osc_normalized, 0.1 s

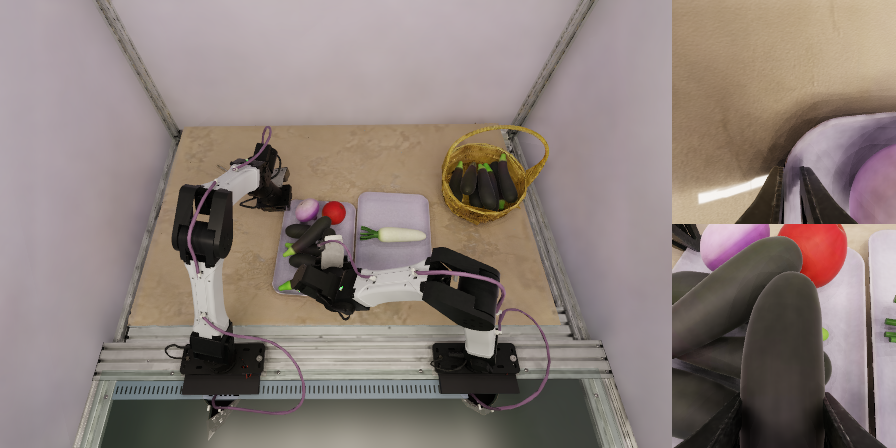R 245 45 68, 81 9 -58, 10 -99 0, 37. L 433 182 19, 17 -28 -94, -8 -96 27, 12. Camera -158 18 954, 49 1 -87, 0 -100 -1

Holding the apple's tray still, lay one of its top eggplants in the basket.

[0.031, -0.083, 0.069, -0.013, -0.014, 0.021, 1.00, -0.002, 0.000, 0.000, 0.000, 0.000, 0.000, 1.00]
